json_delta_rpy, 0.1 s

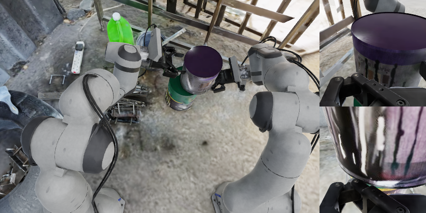R 567 -208 160, 1 96 -29, 100 -1 0, 88. L 568 -94 320, 1 -94 -33, -100 -1 0, 87. Camera 37 50 1124, 38 -3 -93, -5 -100 1

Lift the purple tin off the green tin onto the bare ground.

{"right": {"position": {"x": 1.0, "y": 1.1, "z": 1.9}, "rotation": {"roll": -0.8, "pitch": -0.1, "yaw": 0.1}}, "left": {"position": {"x": -0.9, "y": 2.3, "z": 2.3}, "rotation": {"roll": -0.4, "pitch": 0.0, "yaw": -0.1}, "grip": 0.99}}
